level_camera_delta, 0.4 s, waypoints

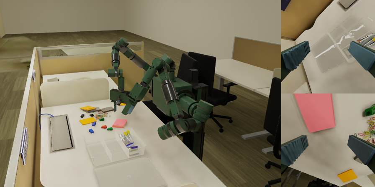R -137 721 1615, -3 100 5, -91 -5 40, 86. L -67 512 1143, -53 82 -23, 18 38 91, 86. Base. Head -18 46. Camera 791, 0 34 94, 100 0 0

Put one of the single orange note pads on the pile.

R501492623508545508501 L500500500500500500500 B500500500 E500500
